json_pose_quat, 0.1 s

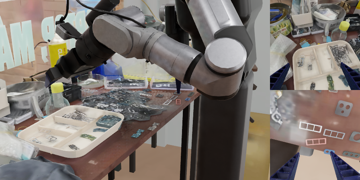R 147 -169 57, 1 0 -100, 26 -97 0, 64. L 338 304 198, 77 -24 -58, -28 -96 4, 103. Camera -256 1139 502, 39 -87 -32, -91 -41 0
{"right": {"position": [0.147, -0.169, 0.057], "rotation": [0.000, -0.992, -0.130, -0.004], "gripper": 0.064}, "left": {"position": [0.338, 0.304, 0.198], "rotation": [0.079, 0.882, -0.116, 0.450], "gripper": 0.103}}

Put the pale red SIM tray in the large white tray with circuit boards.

{"right": {"position": [0.143, -0.171, 0.055], "rotation": [0.000, -0.992, -0.129, 0.000], "gripper": 0.063}}
